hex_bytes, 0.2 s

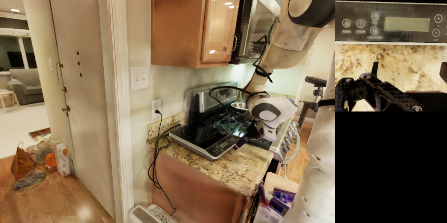R 391 455 777, -34 86 37, 73 0 69, 87. Camera 533, 1 33 94, 100 -3 0

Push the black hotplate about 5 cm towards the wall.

7B485F958801808801000
